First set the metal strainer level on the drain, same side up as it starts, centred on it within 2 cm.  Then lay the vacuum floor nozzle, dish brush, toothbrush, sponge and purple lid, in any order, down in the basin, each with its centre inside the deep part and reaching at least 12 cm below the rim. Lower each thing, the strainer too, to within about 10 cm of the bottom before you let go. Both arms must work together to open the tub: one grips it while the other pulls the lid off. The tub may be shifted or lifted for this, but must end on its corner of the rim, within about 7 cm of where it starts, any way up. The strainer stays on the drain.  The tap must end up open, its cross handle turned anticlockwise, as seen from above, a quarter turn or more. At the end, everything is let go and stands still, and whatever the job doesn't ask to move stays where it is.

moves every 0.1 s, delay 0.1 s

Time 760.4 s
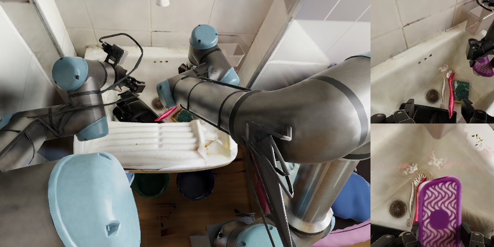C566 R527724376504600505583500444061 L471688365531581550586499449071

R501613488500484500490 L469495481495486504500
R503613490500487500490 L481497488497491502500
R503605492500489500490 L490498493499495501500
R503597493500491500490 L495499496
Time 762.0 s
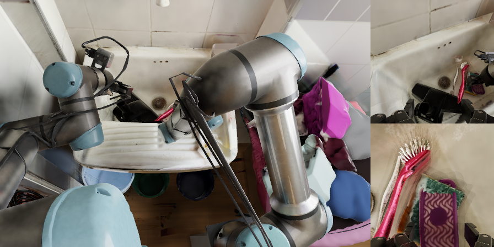C566 R528772372503600506592500460075 L463687361521584550592500460071

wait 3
R500491499
R499482499
R498459498501500500460
R498439498502501500460
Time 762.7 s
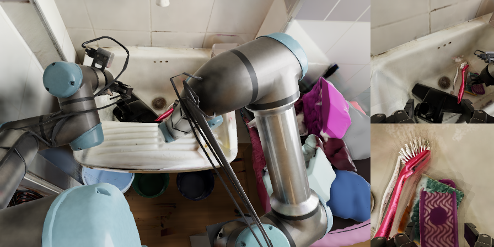C566 R528770372503600506592500460075 L463687361522584550592500460071

R497418499504501498460
R497403501506502497490
R497393502508502496467
R497388503509502496482
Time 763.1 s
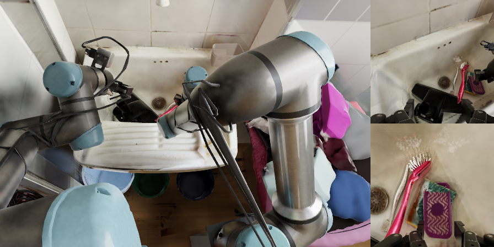C566 R528753372504600508591500459041 L463687361522584550592500460071

R496385503509503496495
R496384503509503496495
R495383503510503496500
R493383503511503495500
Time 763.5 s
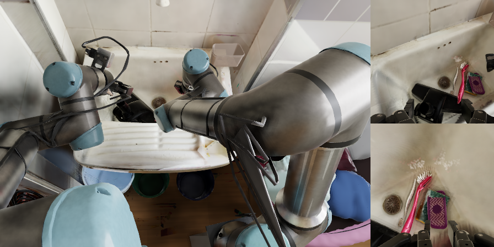C566 R527723373508598516590499457030 L463687361522584550592500460071

R487383505513503494500
R482384505516503492500
R475385506518503491500
R469386507521503489500
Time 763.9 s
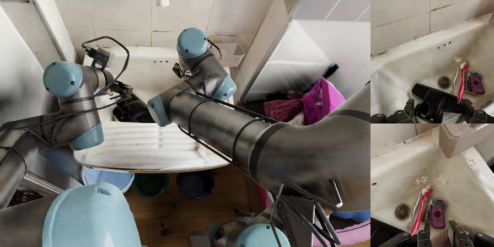C566 R524699374513596525589499455030 L463687361522584550592500460071

R465387507522503488500
R462387508524503488500
R461387508524503488500
R460387508525502488500
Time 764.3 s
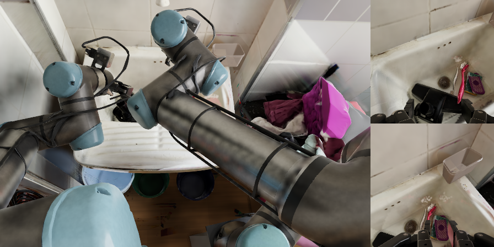C566 R515669377525587543588499452030 L463687361522584550592500460071

R459387508524502488500
R459388509524502487500
R455394517523502488500
R452400525521501489500
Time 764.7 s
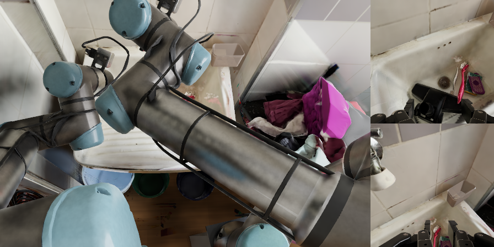C566 R507646379533576557587499451030 L463687361522584550592500460071

R448415538518500491500
R445428548515499492500
R452446546512499494500
R460460541509499496500
